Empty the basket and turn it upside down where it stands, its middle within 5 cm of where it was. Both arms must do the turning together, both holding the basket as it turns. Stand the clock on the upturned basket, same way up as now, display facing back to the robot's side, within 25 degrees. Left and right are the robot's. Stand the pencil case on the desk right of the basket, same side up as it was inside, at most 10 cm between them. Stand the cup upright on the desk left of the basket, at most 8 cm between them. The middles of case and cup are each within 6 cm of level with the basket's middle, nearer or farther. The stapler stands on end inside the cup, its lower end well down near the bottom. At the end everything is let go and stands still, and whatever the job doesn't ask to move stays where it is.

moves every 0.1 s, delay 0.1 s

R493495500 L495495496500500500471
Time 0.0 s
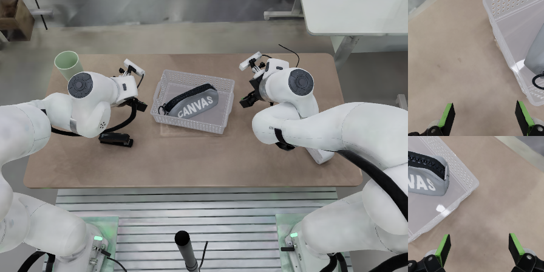C563 R544739412478584549577484561084e596630290 L437746408517588544586509449084e391631288

R487491501 L491490493500500500471
R483488501497503502500 L489488490498497497473
R485490501495506503500 L492490491497495494482
R482492501493510505500 L494492492495492491491
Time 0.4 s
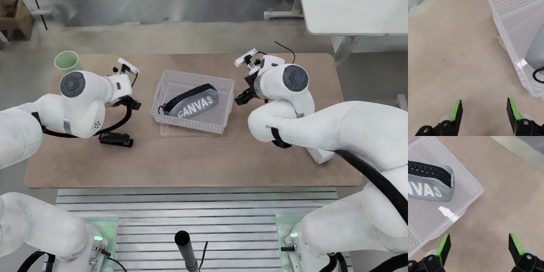C563 R539736413478585548580487559084e595630290 L433742406518589543588506452060e388632283

R480495500491513507500 L493492492493489489500
R481498502490513507500 L492491491492488488500
R481498503490513507500 L493491491492488488500
R480499502490514506500 L493493491491488488500
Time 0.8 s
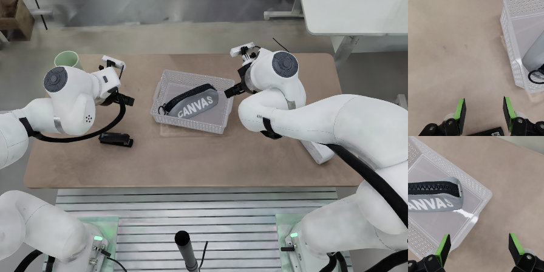C563 R531734413477589541590503544084e593630292 L430739403525589538594487468055e382633278

R480500501490514506500 L493494491491489488500
R480501502490514506500 L492495491491489489500
R480501502490514506500 L492495491491488489500
R480501502490514505500 L491496491490488489500
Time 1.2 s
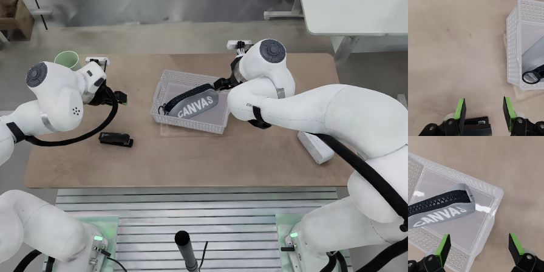C563 R522734413477592531597518519084e590631298 L426736399535589531594466492055e378634273

R480500502490514504500 L490497491490488490500
R480500502489515504500 L490498490489488490500
R480500502489515504500 L491498490489488490500
R481501502490514503500 L490498491489489491500
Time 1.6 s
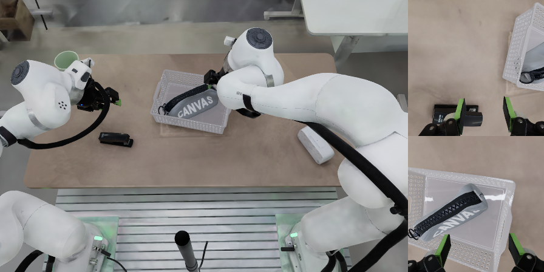C563 R515734413477595523597525497084e587632304 L422736395542587525588454513055e376635271

R481501501490515503500 L490499491489489491500
R480501501490515502500 L491500491488488491500
R480500502490515502500 L490500491488489492500
R479500502490515502500 L491500491487489492500
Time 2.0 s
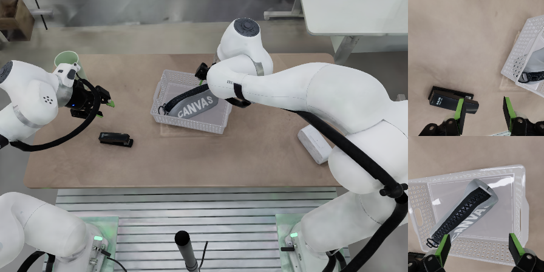C563 R507735413477596514592526471084e584633311 L418736391550585518576447537055e376636269

R481501502490515501500 L491500492487489492500
R481501501489515501500 L490502492487489493500
R482501501489515501500 L490501492486489493500
R483501501490515500500 L490501492486490493500
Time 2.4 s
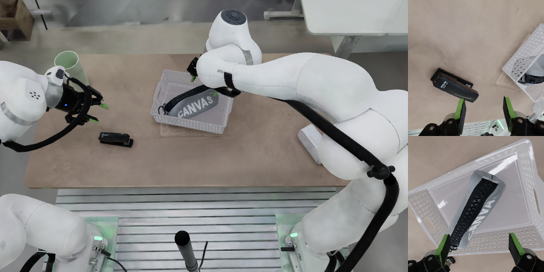C563 R499735414477597504582521446084e581636319 L414737387557581511562449560055e377635270

R484501501490515500500 L490502492486490494500
R485502501490515499500 L491503492486490494500
R486502502490515499500 L491503492485490494500
R487504502490514498500 L490505493485490494500
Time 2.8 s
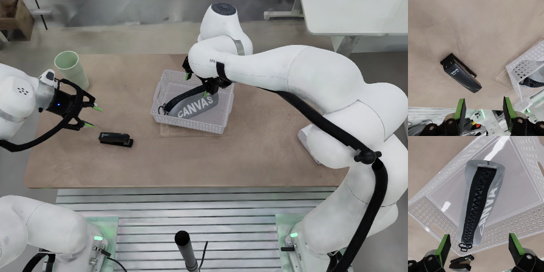C563 R493736414477597495567511426084e578640325 L409738383564577504546459579055e378634273

R487505501491513498500 L491505493485490495500
R490506501493510499500 L493507493485490496500
R490506501496506500500 L493508494484491496500
R495503500498502500500 L495510496484492496500
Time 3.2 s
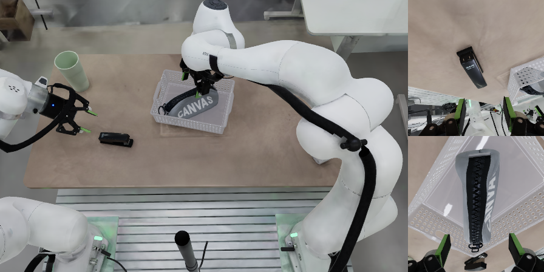C563 R488739414478597487553501415084e574643331 L406741380569572497530476592055e379633279

R498501501 L497511498484492496500
L500512499486492497500
L501512500489494497500
L501507501494497498500
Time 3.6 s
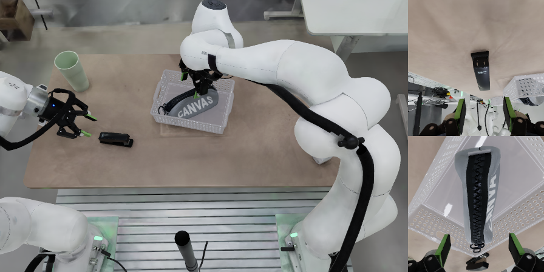C563 R488739414478597487552500415084e574644332 L405746379573567490518496598055e380632289

L500505501
L501505501
L502508500
L501507501499499500500
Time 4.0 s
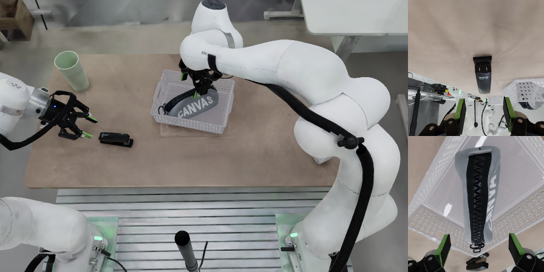C563 R488739414478597486552500415084e574644332 L405749379574566488516499599055e381632293

L501505501
L501506501
L501508501
L501507500
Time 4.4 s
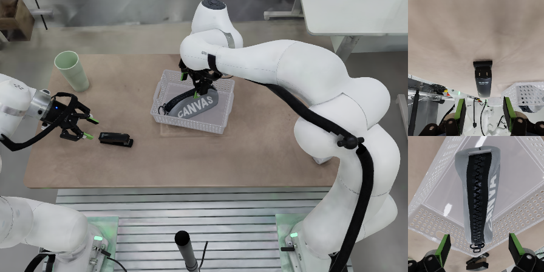C563 R487739414478597486552500415084e574644332 L405751379574566488515500599055e382632295

L501502500
hold
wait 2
R500506500500501500500 L502506500
R500513500 L504512500
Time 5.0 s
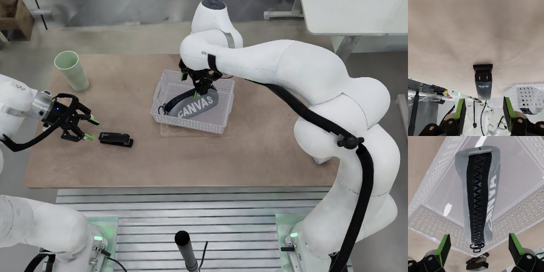C563 R487739414478597486552500415084e574644332 L406752379574566488515500599055e382632297

R500518501501502500500 L505517500
R500517501 L505516501
R501514500500502500500 L504513501
R500513500500502500500 L504512500
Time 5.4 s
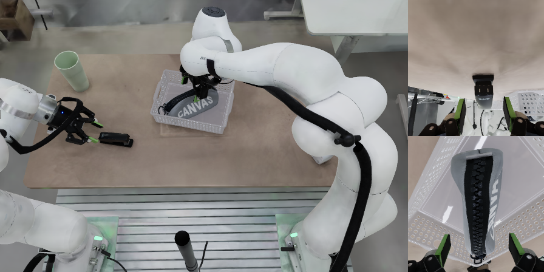C563 R488746414478597487551500414084e573645333 L407758378574566488515500599055e383632301

R500509501 L502508500
R500507500 L502507500
R500506500 L502507500
R500508500 L502509500
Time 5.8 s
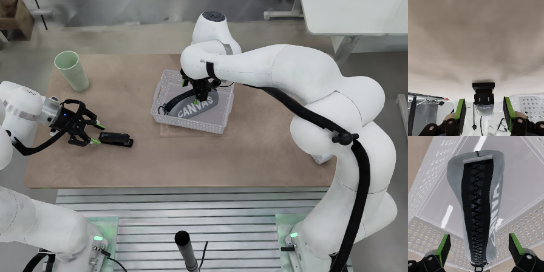C563 R488750414477597487550500413084e572646334 L408761378574566488515500599055e384633303

R500506500 L502506501
R501505501 L501502501
R501506501
R500508500
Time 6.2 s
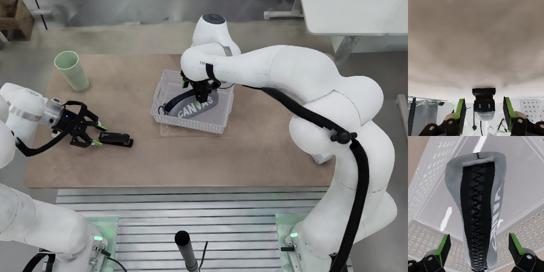C563 R488752415477597487549500413084e572647335 L409763378574566488515500599055e384633305

R500506500
hold
hold
hold
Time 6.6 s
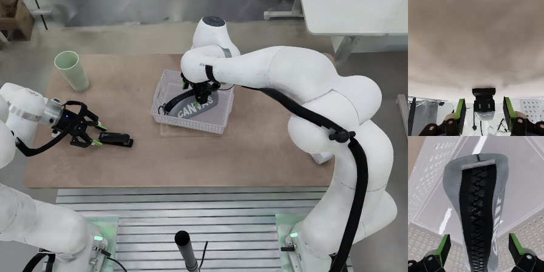C563 R488754415477597487549500413084e572647336 L409763378574566488515500599055e384633305

hold
R500500500500501500460 L500500500500501500460
R500500499500501500460 L500500500500501500460
R500500499500500500460 L499500500500500500460
R500499499500500500460 L499500500500500500460
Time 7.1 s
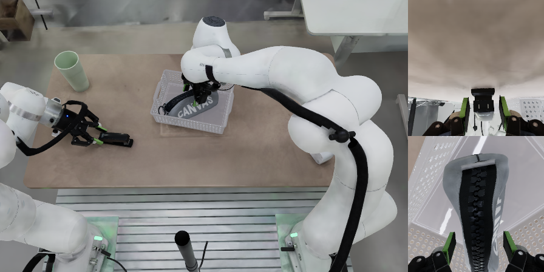C563 R488754415477597487549500413066e572647336 L409763378574566488516500599039e384633305

R500499500500500500460 L499500499500500500466
R500500500500500500460 L500499499500500500473
R500489500500500500460 L500489499500500500473
R500478500500500500460 L500479499500500500473
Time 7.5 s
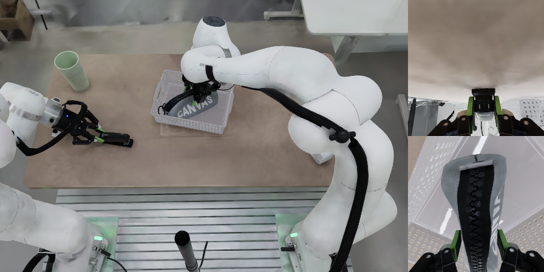C563 R488754415477597488549500413055e572647335 L409763379574566488516500599028e384633304

R501457499 L498460501499500502490
R501447499 L496450502499500504490
R511447500 L492447510498500508490
R522454502 L488453516497499511490
